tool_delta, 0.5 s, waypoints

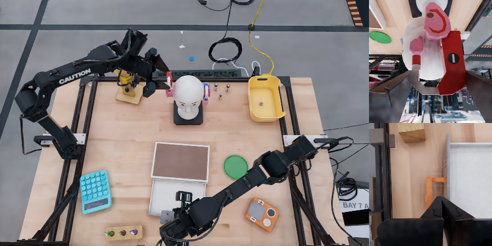R -47 960 48, -38 92 3, 9 0 100, 0. L -73 779 519, 76 65 1, -2 1 100, 64. Camera 1031, -1 91 40, 100 1 0

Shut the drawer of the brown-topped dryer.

R500500500 L516500513500500500459
